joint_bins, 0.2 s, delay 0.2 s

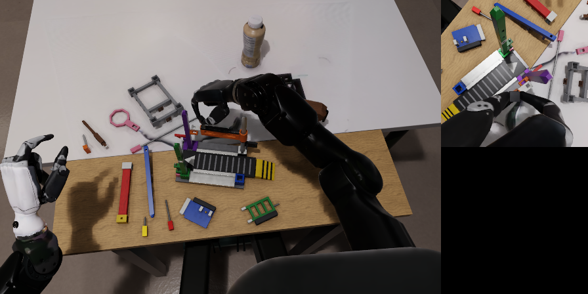R joints -75 -10 38 35 -24 14 54, 537 78 177, -20 31 -93, 78 63 4, 11, tips -1 98 169, -1 133 177, -14 100 120, -32 100 120, -50 102 118. L joints -10 66 -23 -23 -6 8 54, 420 341 322, 80 -60 2, 36 50 79, 25, tips -1 100 164, -4 143 174, 7 102 116, 26 106 115, 44 111 111. Camera 117 64 872, 44 -3 -90, -8 -100 0

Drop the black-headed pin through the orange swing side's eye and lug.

127 131 127 137 128 123 123 0 128 128 128 128 128 128 128 128 128 128 128 128 128 128 128 128 128 128 128 128 128 128 81 128 128 128 128 128 128 128 128 128 128 128 128 128 128 128
